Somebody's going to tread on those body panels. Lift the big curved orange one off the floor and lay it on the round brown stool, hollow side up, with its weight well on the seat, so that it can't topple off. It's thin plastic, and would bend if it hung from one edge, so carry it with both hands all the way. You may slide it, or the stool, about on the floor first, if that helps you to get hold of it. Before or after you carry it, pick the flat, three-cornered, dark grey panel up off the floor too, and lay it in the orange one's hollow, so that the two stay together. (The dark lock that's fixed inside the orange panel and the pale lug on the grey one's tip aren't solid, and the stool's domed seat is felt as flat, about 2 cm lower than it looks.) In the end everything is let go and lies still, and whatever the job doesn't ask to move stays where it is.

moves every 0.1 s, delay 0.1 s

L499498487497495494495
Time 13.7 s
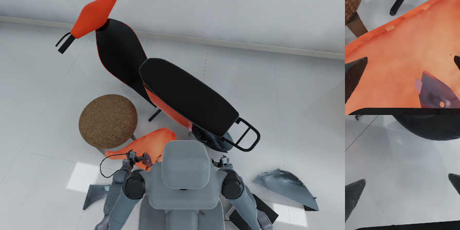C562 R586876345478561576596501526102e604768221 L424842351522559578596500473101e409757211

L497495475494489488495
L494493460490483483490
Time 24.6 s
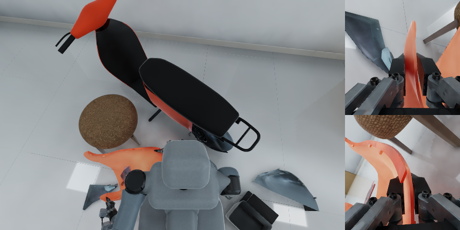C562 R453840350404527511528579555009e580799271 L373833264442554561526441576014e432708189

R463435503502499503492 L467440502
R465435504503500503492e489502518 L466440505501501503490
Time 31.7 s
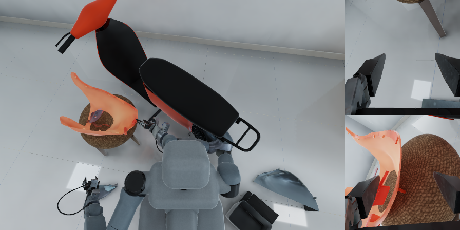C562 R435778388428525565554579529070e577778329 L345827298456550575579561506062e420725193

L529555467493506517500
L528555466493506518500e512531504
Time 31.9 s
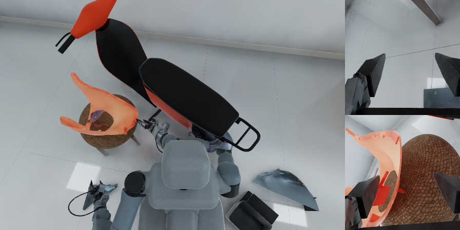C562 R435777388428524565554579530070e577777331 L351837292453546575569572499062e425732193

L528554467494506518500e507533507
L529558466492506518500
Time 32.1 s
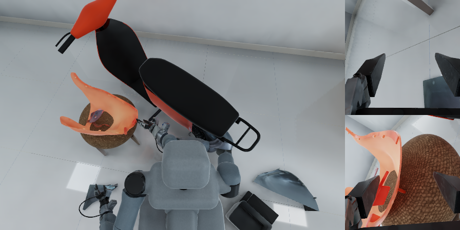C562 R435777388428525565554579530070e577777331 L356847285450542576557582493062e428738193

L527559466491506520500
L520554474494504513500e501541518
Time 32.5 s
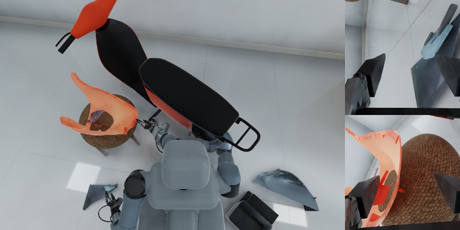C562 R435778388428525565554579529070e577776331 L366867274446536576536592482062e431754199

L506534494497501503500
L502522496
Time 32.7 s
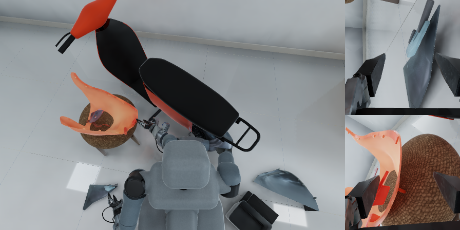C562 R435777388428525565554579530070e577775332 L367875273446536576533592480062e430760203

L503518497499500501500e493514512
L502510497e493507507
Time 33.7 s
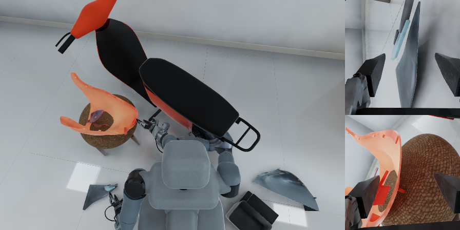C562 R435778388428525565554579530070e577775332 L366882275446536576532592479062e427767209

L483506524e485507513
L484503519e486504510
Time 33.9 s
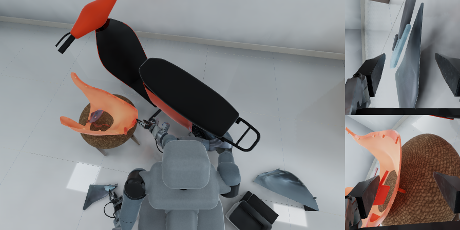C562 R435778388428525565554579530070e577775332 L363884281446536576532593479062e425769212

L492503512
L495503508
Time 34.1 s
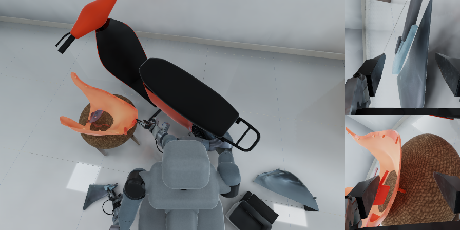C562 R435778388428525565554579530070e577775332 L360885284446535576531593479062e423770214

L496501503499500499460
L497500501499500500460
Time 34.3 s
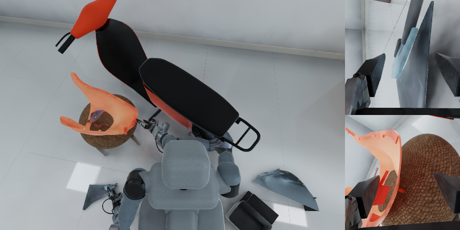C562 R435778388428525565554579530070e577775332 L360885286446536576532592479057e422771214

L498499500500500500460
L499499500500500500467
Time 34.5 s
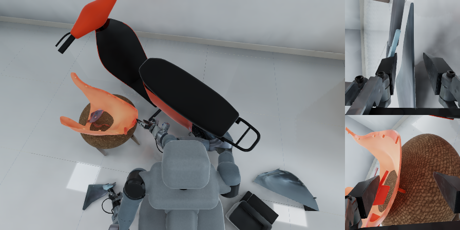C562 R435778388428525565554579530070e577775332 L360885286446537576532592478027e422771214

L499499500500500500478
L499499499500500500485
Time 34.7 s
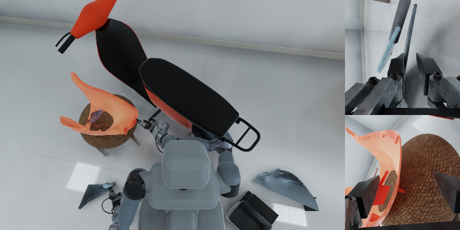C562 R435778388428525565554579530070e577775332 L360885286446537576532592478015e422771214

L499499499500499500485
L499500500500499500485
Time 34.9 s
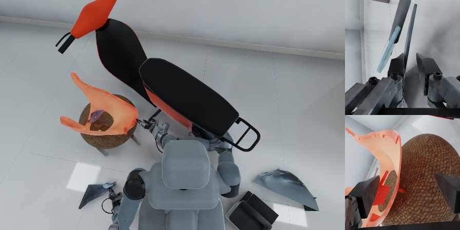C562 R435778388428525565554579530070e577775332 L360885286446537576532592478015e422771214

L499500500
hold
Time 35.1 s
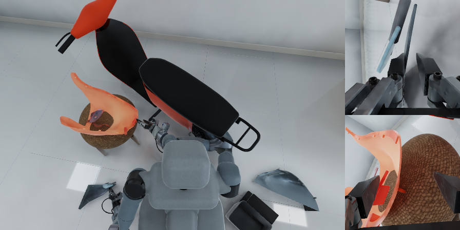C562 R435778388428525565554579530070e577775332 L359885286446537576532592478015e422770214

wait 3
L499484502
L497469503
L496450505
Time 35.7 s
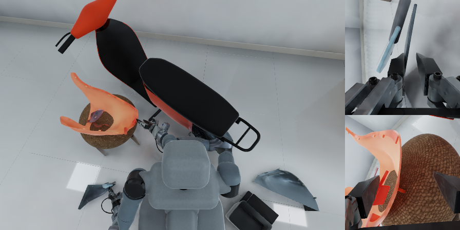C562 R435778388428525565554579530070e577775332 L359882286445537575533592478015e422767211

L496439508
L499433513501502501490
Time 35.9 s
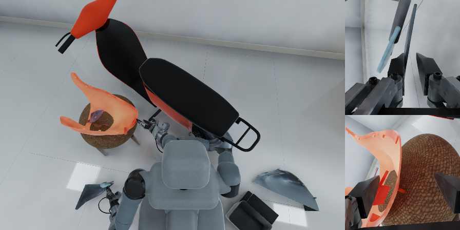C562 R435778388428525565554579530070e577775332 L358872286445537575533592478015e420758206

L502434516502503501490
L505435519502504501490
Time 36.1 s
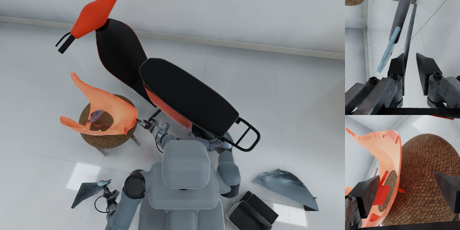C562 R435778388428525565554579530070e577775332 L357859288446537575532592478015e418748201

L506437520501504501490
L507437521501504501490
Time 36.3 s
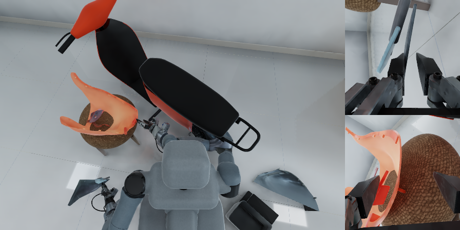C562 R435778388428525565554579530070e577775332 L358846292447536577531593478015e417738198

L507436521501504501490
L507437521501503501490
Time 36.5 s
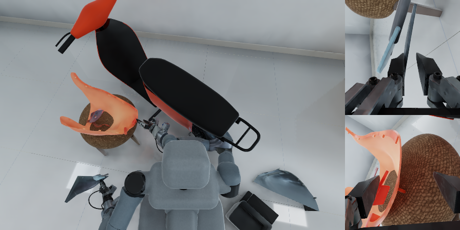C562 R435778388428525565554579530070e577775332 L359834295448535578529593478015e416728196

L507437521501503502490
L508437521501504502490
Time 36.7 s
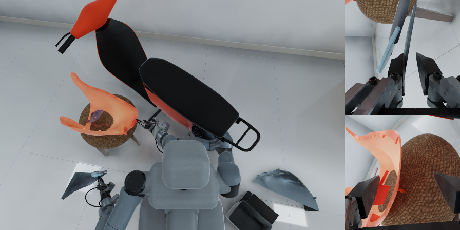C562 R435778388428525565554579530070e577775332 L360821299450534579528593478015e416718195

L508438519500504501490
L507438520500504501490
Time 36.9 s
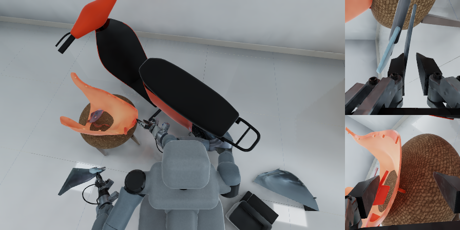C562 R435778388428525565554579530070e577775332 L361809303451533581527594478015e416709194

L508437521501504502490e531466493
L509438523501503502490e539476490
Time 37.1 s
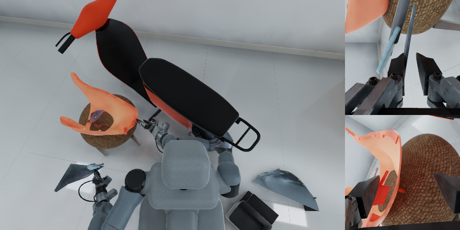C562 R435778388428525565554579530070e577775332 L362797307453533582526594477015e419700194

L508437525501503502490
L513440531501505502490
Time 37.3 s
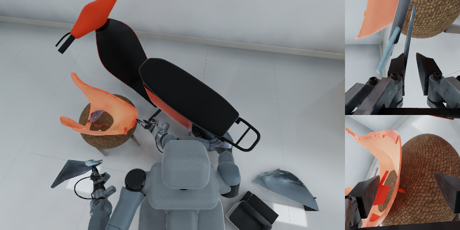C562 R435778388428525565554579530070e577775332 L363785311453533582525594477015e427694192

L515444533501505502490e526492495
L519449538500513501490e519500495
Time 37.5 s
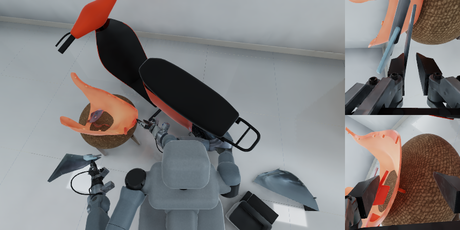C562 R435778388428525565554579530070e577775332 L366774317456532584524594476015e430689193

L520448543501520500490
L519456545499523500490
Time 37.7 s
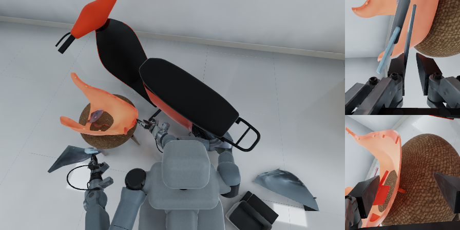C562 R435778388428525565554579530070e577775332 L370763325466532588522594475015e433689192

L520463547498523500490e467507508
L520466549498522500490e458518509
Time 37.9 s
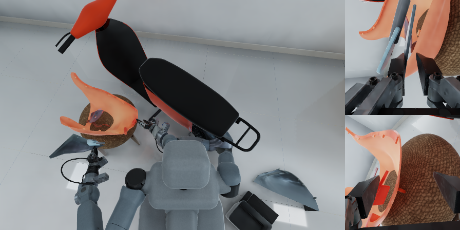C562 R435778388428525565554579530070e577775332 L375756334482534592519593470015e427687195

L521465551500521500490
L520476550499522498490
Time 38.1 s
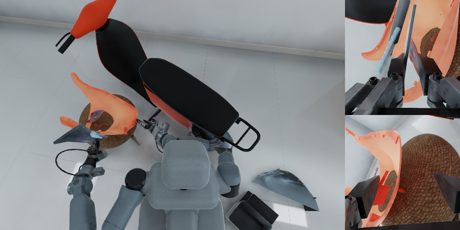C562 R435778388428525565554579530070e577775332 L380749345497535594515593466015e418690197

L518488547497522497490e436523534
L509510538494512489490e445528533
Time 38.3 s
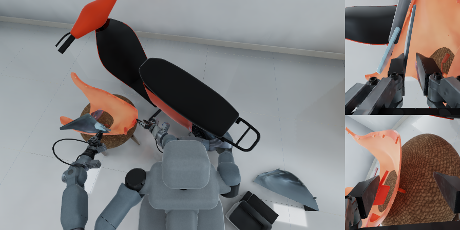C562 R435778388428525565554579530070e577775332 L386746355513537592512592462015e405692204

L505520534492503481490
L503532522490501482490
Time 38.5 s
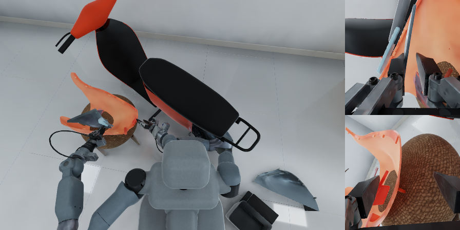C562 R435778388428525565554579530070e577775332 L388747362524538589519588457015e395696211

L501534515491501486490e474523523
L498527509493500490490e483532512
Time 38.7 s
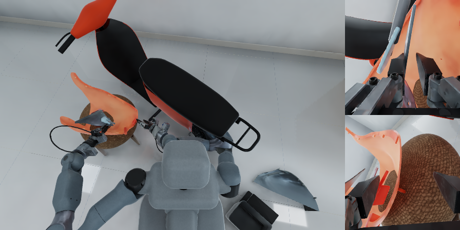C562 R435778388428525565554579530070e577775332 L389754366529542586529582450015e388698217

L499516509497500492490
L499508504499500496490
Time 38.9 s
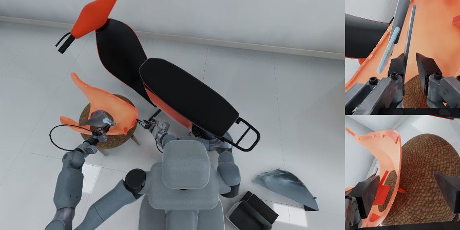C562 R435778388428525565554579530070e577775332 L389759368532543584534578447015e385703220

L500504500e498507501
L500501500e500506499
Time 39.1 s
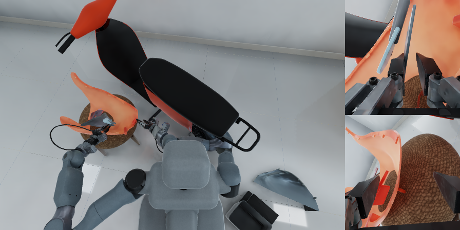C562 R435778388428525565554579530070e577775332 L389760369533543584536577446015e384705221

hold
L499502499
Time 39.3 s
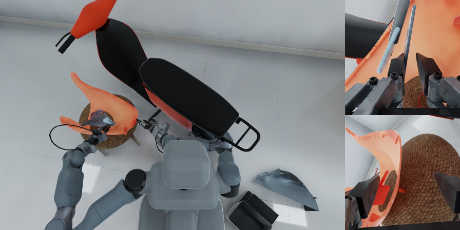C562 R435778388428525565554579530070e577775332 L389760369533543584536577447015e384706220

hold
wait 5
L501508504502500497490
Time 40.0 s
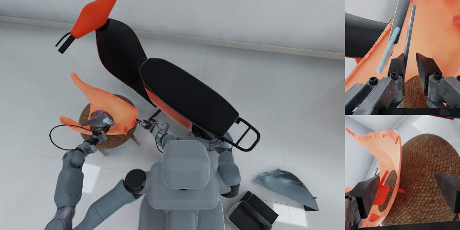C562 R435778388428525565554579530070e577775332 L389760369533543584536577446015e384706221

L501516508505501494490
L502523509505501492490e492531508
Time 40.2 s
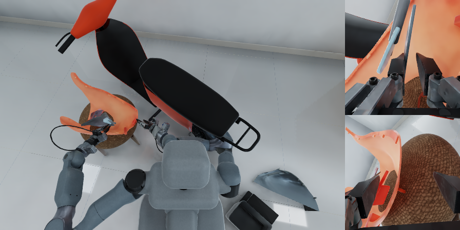C562 R435778388428525565554579530070e577775332 L389762370535540585538577449015e383708221

L500524509505500491490e493535507
L501516509505500493490
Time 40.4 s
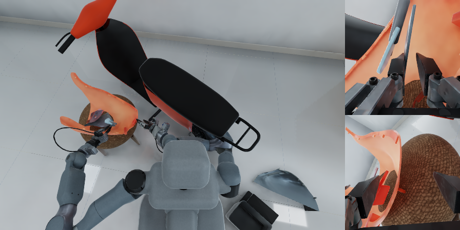C562 R435778388428525565554579530070e577775332 L390767372537535586542577451015e381712223

L501514507502500496490
L500509505
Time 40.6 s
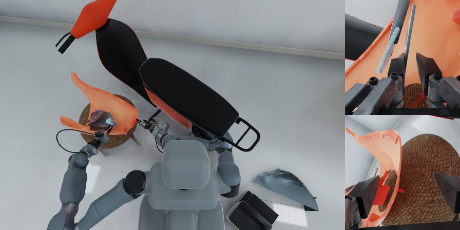C562 R435778388428525565554579530070e577775332 L390770373539531587545576453015e380716225

L501506503e499509502
L501503502e501509500
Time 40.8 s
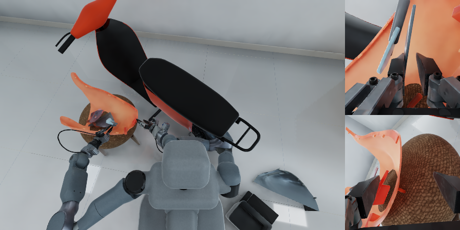C562 R435778388428525565554579530070e577775332 L390771374539530587546576454015e379717226

hold
hold
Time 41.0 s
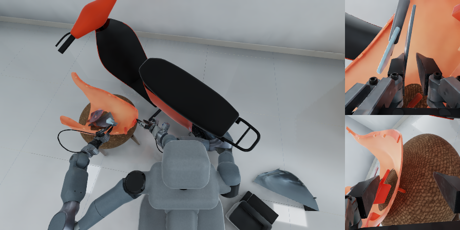C562 R435778388428525565554579530070e577775332 L390772374539529587546576454015e379719226

hold
hold
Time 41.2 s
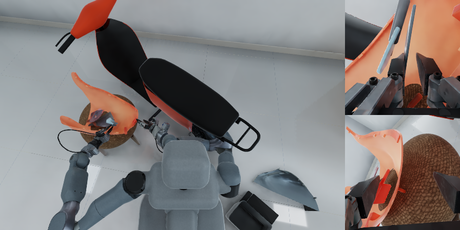C562 R435778388428525565554579530070e577775332 L390772375539529587546576454015e379719226

R503501497 L501501500500500500514
R506501494 L501501500500500500506
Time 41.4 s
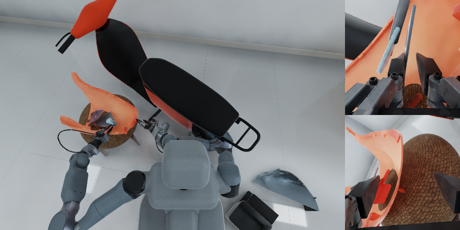C562 R435777388428525565554579530070e578775332 L390772374539530587546576454015e379719226

R509502490 L500504500496501505509
R511503487 L500505500493503511500
